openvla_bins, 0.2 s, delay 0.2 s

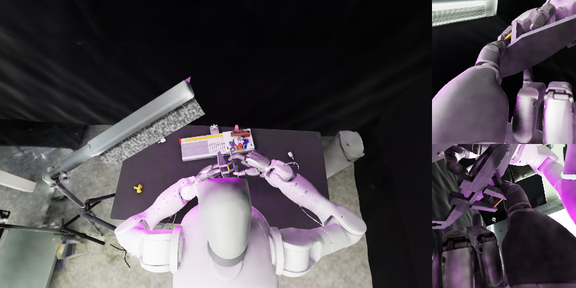R 83 105 1103, -85 25 47, 31 95 6, 56, tips -51 -63 200, -49 -132 201, -26 -79 97, -5 -80 91, 14 -85 82. L 34 124 1133, 72 -20 -67, 62 -25 74, 49, tips -47 74 195, -47 136 196, -22 83 95, -3 85 90, 15 90 78. Camera 1301, -1 -40 -91

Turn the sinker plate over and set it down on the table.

126 129 129 128 128 128 155 128 128 128 128 128 128 128 128 128 128 128 128 128 128 128 128 128 128 128 128 128 0 128 128 128 128 128 128 128 128 128 128 128 128 128 128 128
